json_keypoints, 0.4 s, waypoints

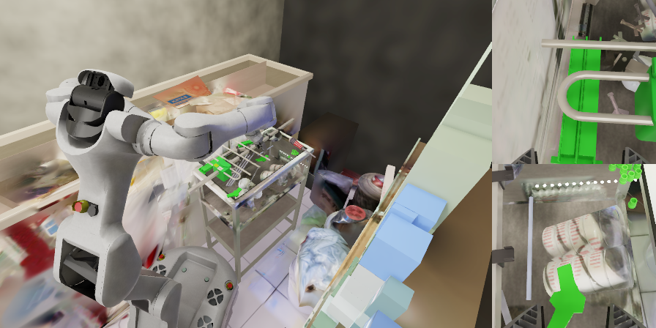R 678 -230 103, 39 -20 -90, -46 -89 0, 48. L 454 61 95, 50 -13 -86, -28 -96 -1, 65. Camera -416 -560 978, 70 27 -66, 37 -93 0
{"right": {"points": [632.0, -206.4, 211.0, 694.2, -199.6, 103.0, 662.6, -260.4, 102.8]}, "left": {"points": [394.3, 76.9, 197.5, 442.3, 20.1, 94.2, 465.9, 101.5, 95.2]}}

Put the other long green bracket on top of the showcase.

{"right": {"points": [632.1, -206.2, 211.1, 694.6, -198.9, 103.1, 662.4, -261.0, 102.9]}, "left": {"points": [403.5, 78.6, 148.1, 455.6, 16.5, 49.7, 482.1, 98.6, 49.7]}}
